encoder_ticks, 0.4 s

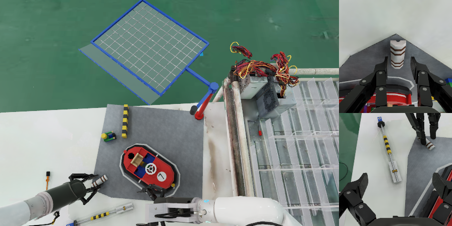R joints 86 -66 -82 49 -52 -56 -5, 380 106 124, -4 80 -61, 100 5 1, 98. L joints -82 48 74 -44 67 50 168, 468 282 21, 31 -39 -87, 79 61 1, 36. Camera 447 23 918, 34 -3 -94, 3 -100 4
3026,1301,1119,2606,1456,1412,1997,98,1118,2590,2885,1550,2807,2615,3958,36

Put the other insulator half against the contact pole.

3026,1301,1119,2606,1456,1412,1997,98,1131,2598,2855,1560,2827,2624,3962,0
